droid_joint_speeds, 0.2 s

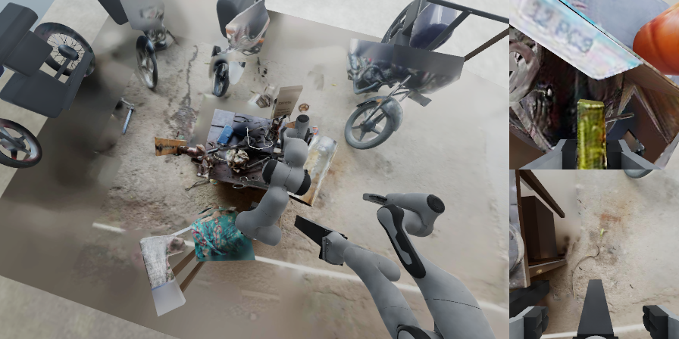R joints -1 -38 0 -159 0 120 44, 326 -303 303, -2 0 -100, 0 -100 0, 78. L joints -8 44 -2 -93 -16 134 22, 666 159 71, -7 -21 -98, 44 -88 16, 21. Camera 165 371 1144, 16 5 -99, 29 -96 0

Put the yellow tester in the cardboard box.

[0.00, 0.00, 0.00, 0.00, 0.00, 0.00, 0.00, 0.00, 0.02, 0.07, -0.02, 0.05, 0.00, -0.01, 0.05, 0.80]
